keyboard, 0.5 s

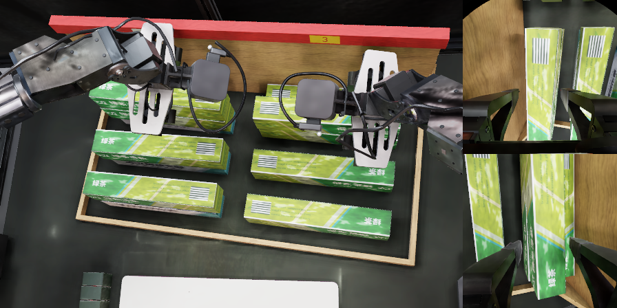R 22 737 282, -33 90 29, 14 -25 96, 52. L -240 696 329, 4 97 22, -16 22 -96, 52. Camera 850, -20 93 30, 98 21 0

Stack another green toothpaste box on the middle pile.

R> d1 f27 w7 L> a4 r54 s58 k6 q28 l1
